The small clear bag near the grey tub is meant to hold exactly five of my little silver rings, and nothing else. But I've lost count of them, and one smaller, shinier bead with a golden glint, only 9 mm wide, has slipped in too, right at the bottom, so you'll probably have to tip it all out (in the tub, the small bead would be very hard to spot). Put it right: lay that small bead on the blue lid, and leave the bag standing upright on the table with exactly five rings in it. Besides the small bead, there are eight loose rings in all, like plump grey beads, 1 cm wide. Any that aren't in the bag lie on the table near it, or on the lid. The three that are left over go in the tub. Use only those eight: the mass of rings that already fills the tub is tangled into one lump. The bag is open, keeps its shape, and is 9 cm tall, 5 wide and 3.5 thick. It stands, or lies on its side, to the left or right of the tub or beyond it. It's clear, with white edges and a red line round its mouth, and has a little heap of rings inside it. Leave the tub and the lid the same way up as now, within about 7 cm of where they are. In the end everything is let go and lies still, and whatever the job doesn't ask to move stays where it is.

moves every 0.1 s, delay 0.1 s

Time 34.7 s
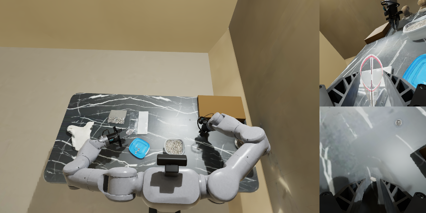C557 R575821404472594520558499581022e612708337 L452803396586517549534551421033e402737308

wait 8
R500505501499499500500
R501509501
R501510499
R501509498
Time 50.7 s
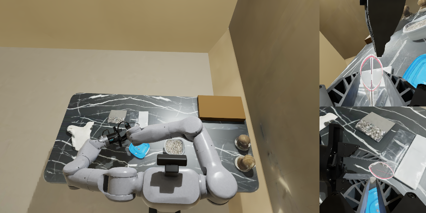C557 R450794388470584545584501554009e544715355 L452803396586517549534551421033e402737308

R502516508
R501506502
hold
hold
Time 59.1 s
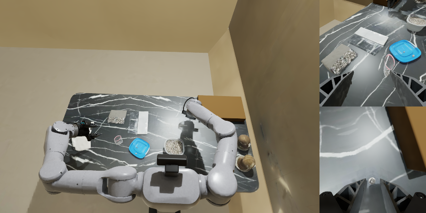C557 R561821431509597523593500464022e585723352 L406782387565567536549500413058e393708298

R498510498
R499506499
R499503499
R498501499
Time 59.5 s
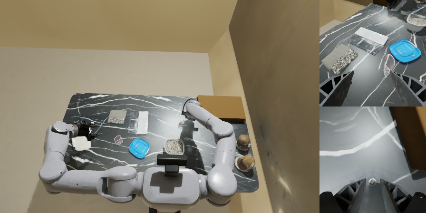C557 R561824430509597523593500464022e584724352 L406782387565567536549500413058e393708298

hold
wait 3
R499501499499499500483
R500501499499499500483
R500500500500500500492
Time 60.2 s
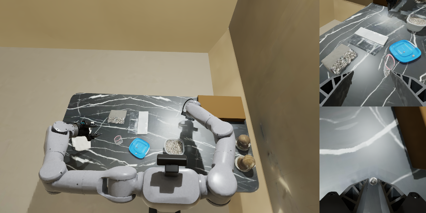C557 R560824430508597523594500465012e583724352 L406782387565567536549500413058e393708298

R500500500
hold
hold
R501485500
R501469500
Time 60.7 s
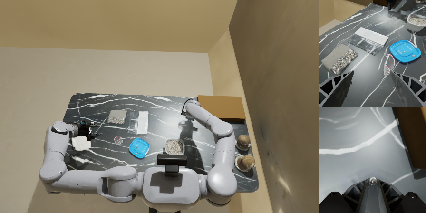C557 R560824430509597522594500466010e584724352 L406782387565567536549500413058e393708298

R493461488
R486462473
R478475457501499501491
R476485452
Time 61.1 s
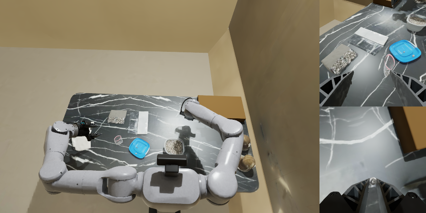C557 R555811422509597523594499465010e592716350 L406782387565567536549500413058e393708298

R473492447
R473493446500500500491
R472493446
R472493446501499500491
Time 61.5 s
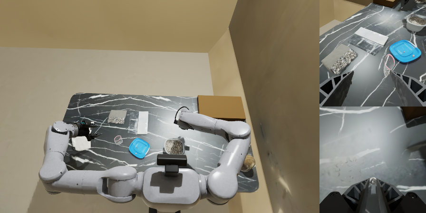C557 R543808401509597524593500464010e598714347 L406782387565567536549500413058e393708298

R472492447
R472493446
R474499453
R476504458
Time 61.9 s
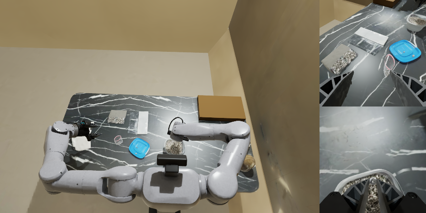C557 R532805381509596526593500464010e597714348 L406782387565567536549500413058e393708298

R486515474
R493523488e486505506
R499517496e491500504
R500504500
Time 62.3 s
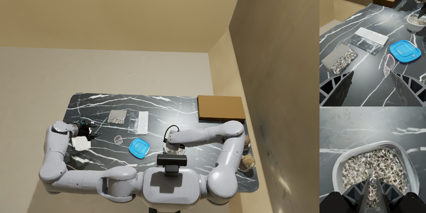C557 R527811371509596525594500465010e593717350 L406782387565567536549500413058e393708298

R499499502
hold
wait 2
R500499500501500500514
R500500500501500500511
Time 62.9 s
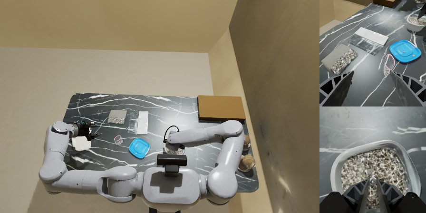C557 R527811372509596525594500465011e592716350 L406782387565567536549500413058e393708298

R500500500500500500507
hold
hold
hold
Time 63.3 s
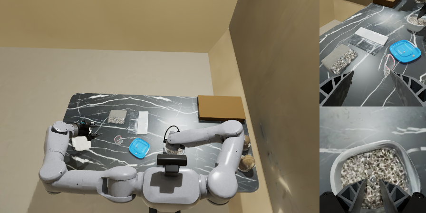C557 R527811372509596525594500465020e592716351 L406782387565567536549500413058e393708298

R493487499500499500500
R487474498
R465482495500497500500
R447496492
R437505488499497501500
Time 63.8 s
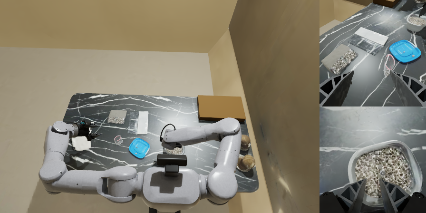C557 R518805371510596525594499466020e585715353 L406782387565567536549500413058e393708298

R436508487499496501500
R438509487499497500500e440509503
R437508486499497500500e439509498
R437507488500497501500
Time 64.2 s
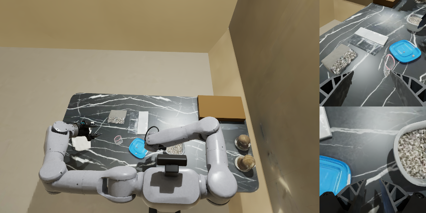C557 R494808368508597524595500469020e563720356 L406782387565567536549500413058e393708298

R438508486499497501500
R439509485499497500500
R440510485
R459519488499498500500
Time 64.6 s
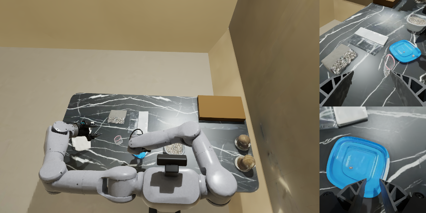C557 R470811365507597524596500472020e541725353 L406782387565567536549500413058e393708298

R478527492
R494519497e493518490
R498507497e500511496
R500502496
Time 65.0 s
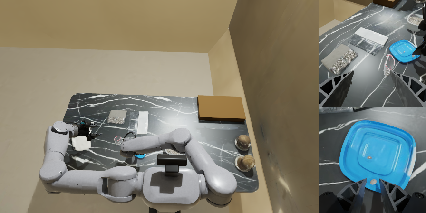C557 R461818363507597524596500474020e531730347 L406782387565567536549500413058e393708298

R502501500
R502500501
R502500501
hold
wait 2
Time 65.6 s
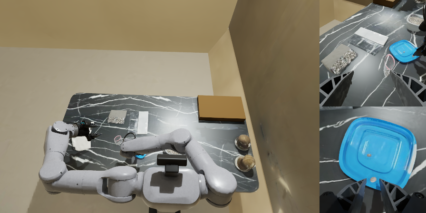C557 R461819363507597524596500473020e531731346 L406782387565567536549500413058e393708298

hold
R501505499
R501510498
R501511499
R500509499
R499505499
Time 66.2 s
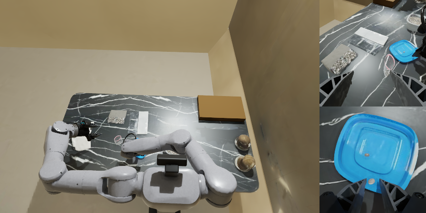C557 R462822363507597524596500473020e532732346 L406782387565567536549500413058e393708298

R499502498
R498501499
hold
hold
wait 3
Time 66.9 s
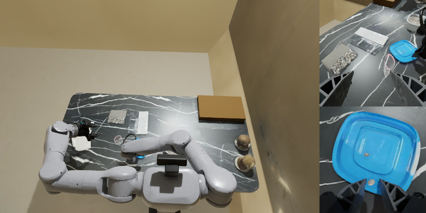C557 R462823363507597524596500473020e531733346 L406782387565567536549500413058e393708298

hold
hold
R500500500499500500486
R500500500499500500486
R500499500500500500494
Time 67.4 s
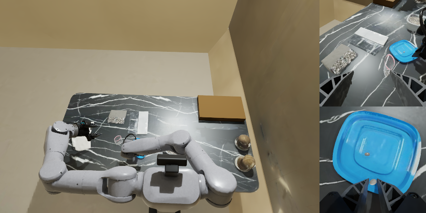C557 R462823363507597523596500474011e531733346 L406782387565567536549500413058e393708298

hold
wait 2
R501485500
R501471500
R518466505501499501490
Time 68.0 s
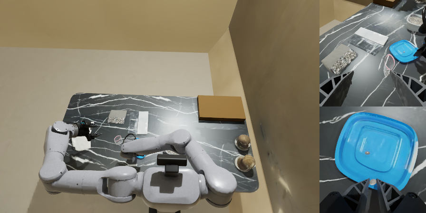C557 R462819362507597523597499474010e533731347 L406782387565567536549500413058e393708298

R536468508
R554480512501499499491
R559489513
R563494512501499499491
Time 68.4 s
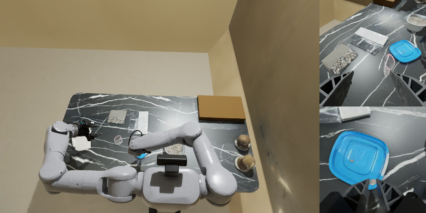C557 R475809363505597524597500477010e547724354 L406782387565567536549500413058e393708298

R562494512
R562495511501499500491e557477505
R563495512e557475501
R564493512501499499491
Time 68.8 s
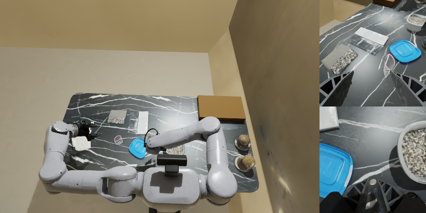C557 R499807365504597525598501480010e569718356 L406782387565567536549500413058e393708298

R563493511
R555499510501500499491
R547505509
R528514504
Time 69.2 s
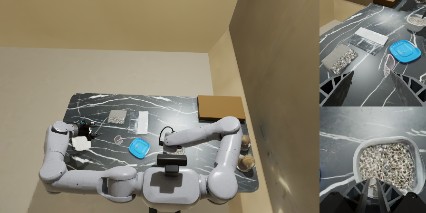C557 R521806368505596527598500482010e588711353 L406782387565567536549500413058e393708298

R514521502500500500491
R504516499
R503507499
R501501500
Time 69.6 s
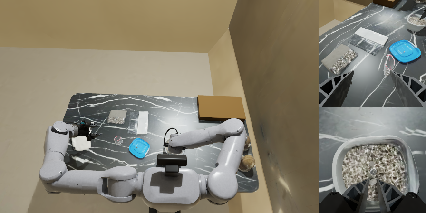C557 R526811369505596527598500483010e593713351 L406782387565567536549500413058e393708298

hold
hold
R501500500500501500521
R501500500500501500521
R501500500500500500515
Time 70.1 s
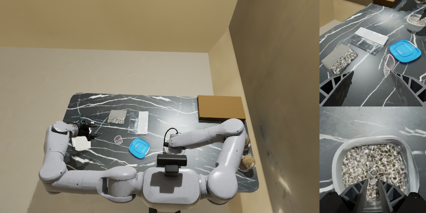C557 R526811369505596527598500482021e593713351 L406782387565567536549500413058e393708298

hold
hold
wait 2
R501487500
R501474500
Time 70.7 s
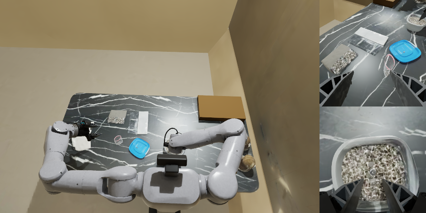C557 R526811368505596527598500482029e594712350 L406782387565567536549500413058e393708298

R513462505505498500500
R526458507509496501500
R540463507512494501500
R548469508513494500500
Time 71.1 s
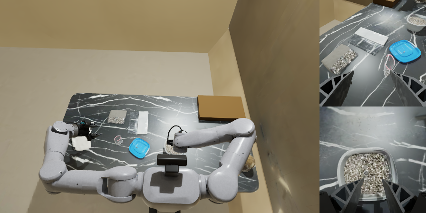C557 R533797369503594535599502488029e602704345 L406782387565567536549500413058e393708298

R544477505510496500500
R535480505509497501500
R519489502505499501500
R508496500
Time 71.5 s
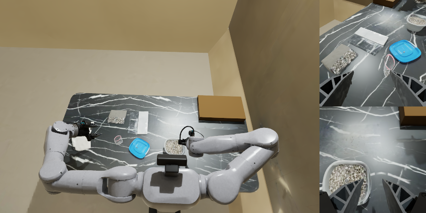C557 R548788371500588548600503496029e618698330 L406782387565567536549500413058e393708298

hold
hold
hold
hold
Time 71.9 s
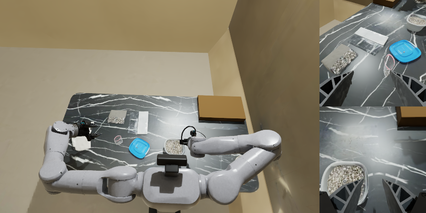C557 R549787371500587549600503496029e619698328 L406782387565567536549500413058e393708298

hold
hold
hold
hold
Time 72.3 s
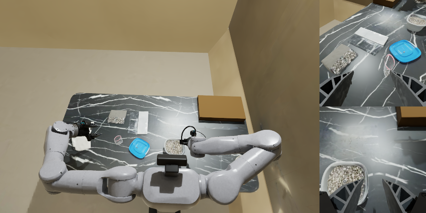C557 R549787371500587549600503496029e619698328 L406782387565567536549500413058e393708298

hold
hold
hold
hold
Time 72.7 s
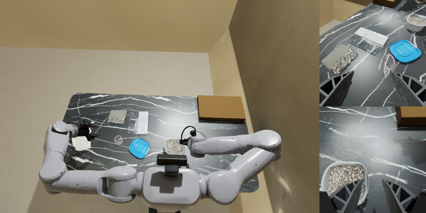C557 R549787371500587549600503496029e619698328 L406782387565567536549500413058e393708298

hold
hold
hold
hold
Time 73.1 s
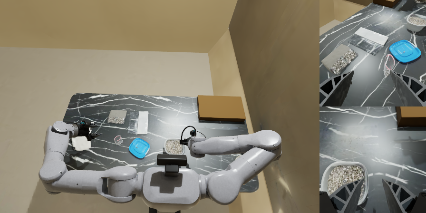C557 R549787371500587549600503496029e619698328 L406782387565567536549500413058e393708298

done
